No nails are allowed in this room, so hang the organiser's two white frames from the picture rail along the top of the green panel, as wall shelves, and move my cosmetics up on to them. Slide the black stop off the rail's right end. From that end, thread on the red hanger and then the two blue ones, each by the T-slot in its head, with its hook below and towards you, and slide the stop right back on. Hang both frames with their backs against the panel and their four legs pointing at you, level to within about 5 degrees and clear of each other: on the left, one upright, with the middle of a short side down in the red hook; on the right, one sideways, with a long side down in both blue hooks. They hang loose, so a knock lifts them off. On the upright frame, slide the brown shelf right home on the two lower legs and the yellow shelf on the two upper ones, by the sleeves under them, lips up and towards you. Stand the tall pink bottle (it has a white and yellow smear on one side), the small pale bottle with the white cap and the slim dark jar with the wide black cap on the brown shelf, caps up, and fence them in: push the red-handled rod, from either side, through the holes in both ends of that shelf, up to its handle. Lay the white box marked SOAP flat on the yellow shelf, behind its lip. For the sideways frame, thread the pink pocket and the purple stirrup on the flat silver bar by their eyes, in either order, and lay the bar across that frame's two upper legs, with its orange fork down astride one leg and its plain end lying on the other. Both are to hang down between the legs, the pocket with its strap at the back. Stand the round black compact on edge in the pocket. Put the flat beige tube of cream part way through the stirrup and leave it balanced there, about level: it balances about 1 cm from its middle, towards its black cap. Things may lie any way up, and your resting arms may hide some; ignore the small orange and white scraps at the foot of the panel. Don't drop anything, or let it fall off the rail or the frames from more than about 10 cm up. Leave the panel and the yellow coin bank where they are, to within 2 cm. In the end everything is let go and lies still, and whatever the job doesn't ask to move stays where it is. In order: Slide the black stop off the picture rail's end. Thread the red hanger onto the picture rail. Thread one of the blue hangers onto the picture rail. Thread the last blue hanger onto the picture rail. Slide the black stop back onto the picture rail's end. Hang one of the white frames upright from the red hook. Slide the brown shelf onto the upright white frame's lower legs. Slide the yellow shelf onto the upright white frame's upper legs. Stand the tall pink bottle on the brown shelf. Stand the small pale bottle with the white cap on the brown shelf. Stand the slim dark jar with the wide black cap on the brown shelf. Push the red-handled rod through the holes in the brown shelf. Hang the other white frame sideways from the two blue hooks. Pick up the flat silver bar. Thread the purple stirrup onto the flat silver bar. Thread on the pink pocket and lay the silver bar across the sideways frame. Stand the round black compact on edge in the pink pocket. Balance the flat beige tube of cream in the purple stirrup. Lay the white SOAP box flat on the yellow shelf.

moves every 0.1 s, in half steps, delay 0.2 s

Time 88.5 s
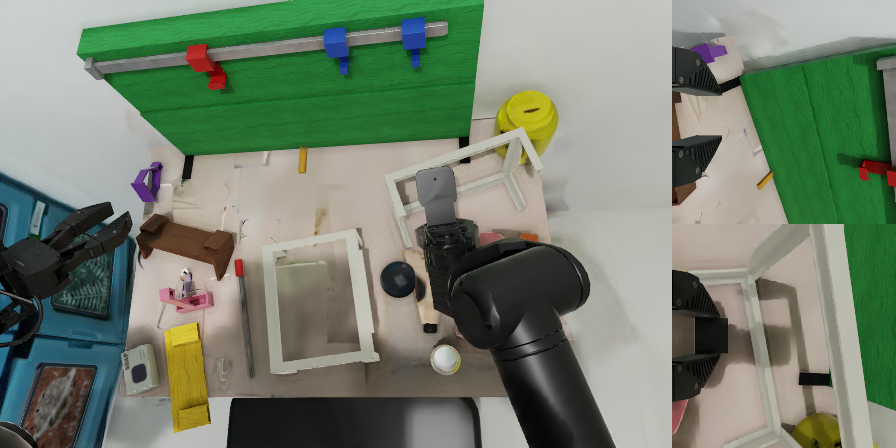C568 R505699314500587549600499502036e532629208 L370664319538556574589500454040e338612188

R501524496
R500514498
R500506500e513496504
Re513496504
hold
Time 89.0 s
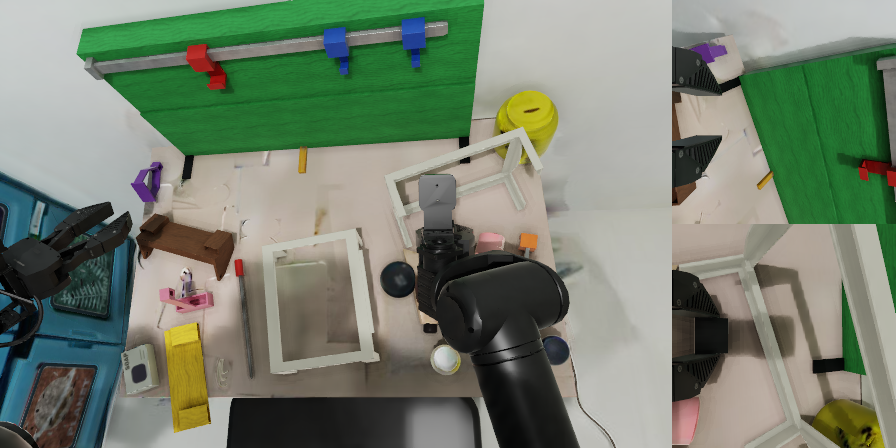C568 R505703314502587549600500496036e526631206 L370664319538556574589500454040e338612188

hold
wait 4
R500500500500500500518
R500500498500500500518
R499494494500500500516
R499486490500500500507
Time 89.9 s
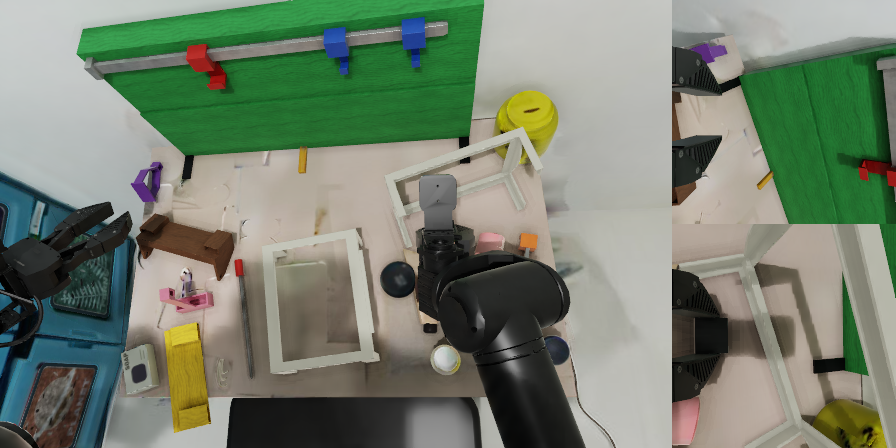C568 R505704314503587549600500496041e528631206 L370664319538556574589500454040e338612188

R500470484502496500500
R499458478502494502500e525488478
R502456484512480502500
R505456493521466503500
R507468493522452501500
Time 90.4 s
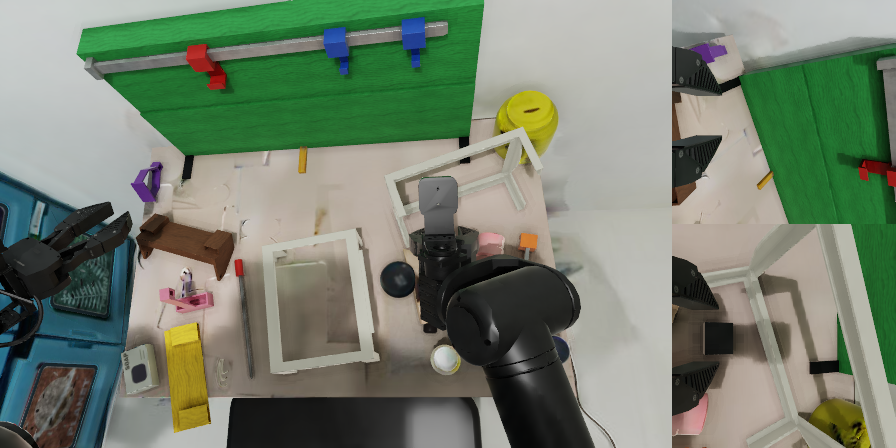C568 R504696311499585552600501500052e533628203 L370664319538556574589500454040e338612188

R506476499524442499500
R508490497519436493505
R509500495513434488505
R512508496506436483505
R511510505502436482500e540458555
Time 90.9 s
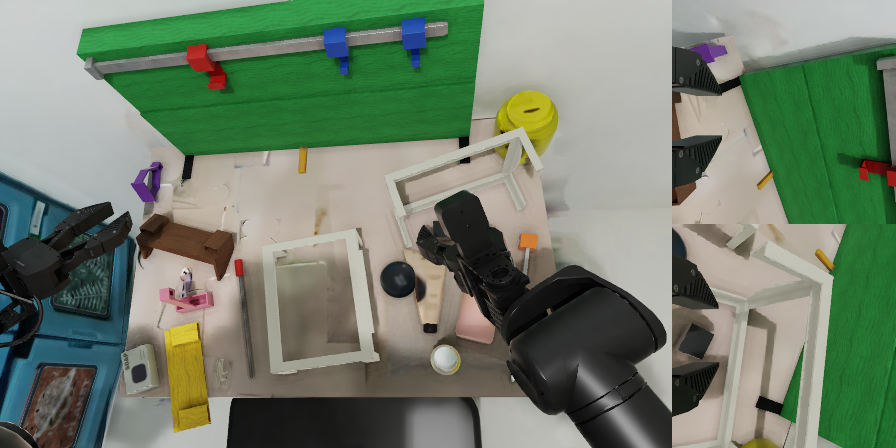C568 R504688313469573561588498548054e558611201 L370664319538556574589500454040e338612188

R509512509495438478500e523474566
R510512511492442473500
R508514515488442469500
R506518515484444468500
R506518517481452466500
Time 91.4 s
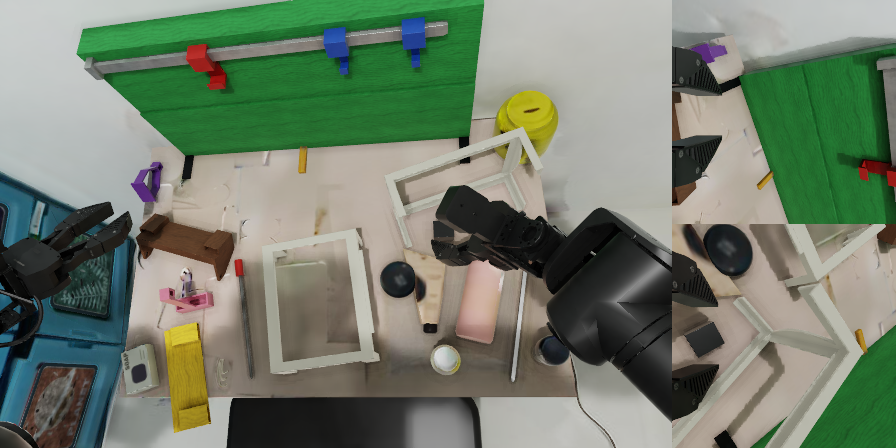C568 R505693312456585530540489591058e565602219 L370664319538556574589500454040e338612188

R502518516479456466500
R498512514483470476500
R496506515490482483500
R499504506495492491500
R496500503
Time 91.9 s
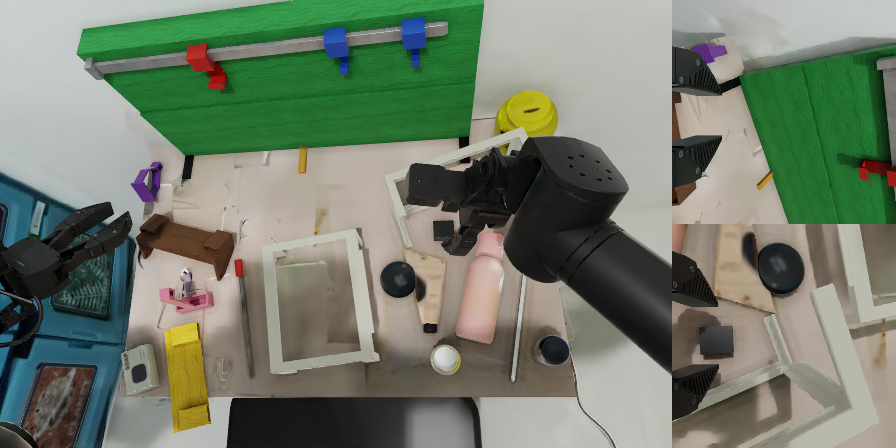C568 R507697314472596503507498600058e560604236 L370664319538556574589500454040e338612188

R502500500
hold
hold
R500506500
R498510502
R494520503500498500500
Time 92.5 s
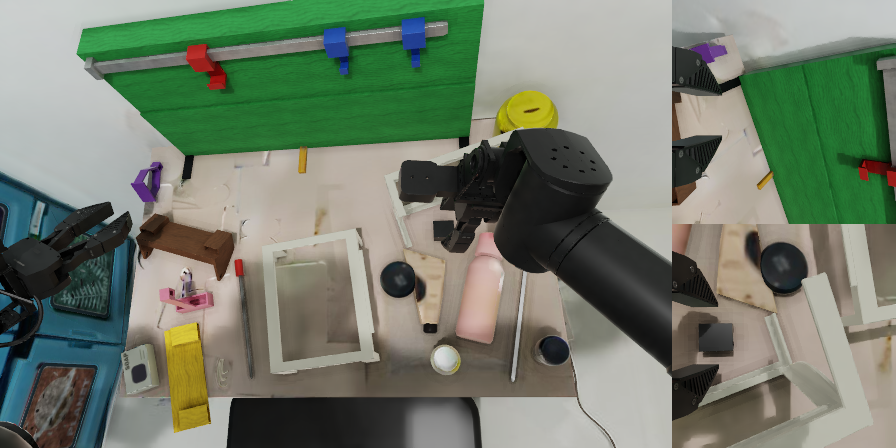C568 R507698314475597502505500600058e558605239 L370664319538556574589500454040e338612188

R492526503
R494528501500498500500
R492524501
R496516501
R496508501
